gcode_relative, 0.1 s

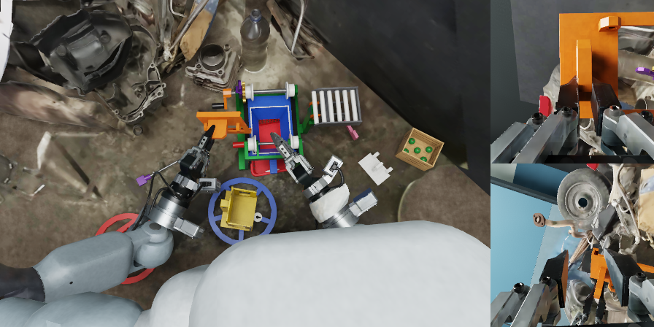R 339 -40 369, 84 53 9, 26 -26 -93, 34. L 385 98 316, 84 -53 7, -7 -23 -97, 10. Camera 104 48 1194, 22 -2 -98, -9 -100 0

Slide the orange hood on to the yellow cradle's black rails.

T1 G91 G1 X0.0 Y0.0 Z0.0 A0.0 B0.0 C0.0 S35.2
T2 G91 G1 X0.5 Y-11.9 Z8.6 A-0.3 B-3.1 C-0.2 S0.0
